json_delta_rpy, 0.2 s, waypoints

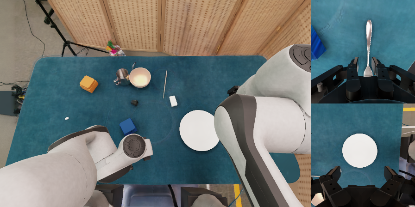R 335 -256 325, 2 0 -100, -100 1 -2, 85. L 222 119 38, -2 23 -97, -96 -26 -5, 28. Camera 162 -20 871, 36 1 -93, 3 -100 0

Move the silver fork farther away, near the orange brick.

{"left": {"position": {"x": 0.9, "y": -15.2, "z": -12.9}, "rotation": {"roll": -2.7, "pitch": 1.8, "yaw": 0.8}}}
